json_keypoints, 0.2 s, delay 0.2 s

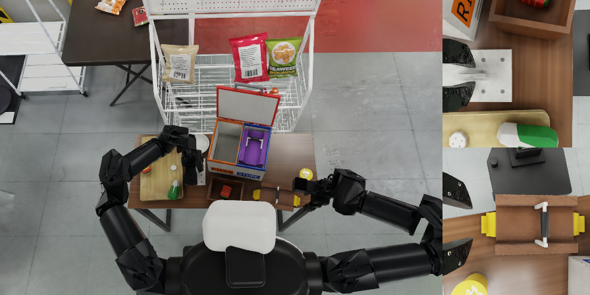R 280 -301 65, 4 17 -99, 98 -19 0, 47. L 436 158 37, -5 -1 -100, 1 100 -1, 24. Camera 9 43 1347, 38 0 -93, -3 -100 -1
{"right": {"points": [276.0, -321.0, 183.5, 247.4, -294.5, 65.2, 313.2, -307.5, 65.4]}, "left": {"points": [442.2, 159.0, 156.9, 436.5, 180.3, 36.9, 436.0, 136.0, 37.2]}}

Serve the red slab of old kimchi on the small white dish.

{"right": {"points": [275.6, -321.1, 183.4, 246.8, -294.4, 65.0, 313.4, -307.6, 65.3]}, "left": {"points": [440.6, 158.5, 169.9, 435.6, 180.8, 49.9, 435.0, 134.8, 50.1]}}
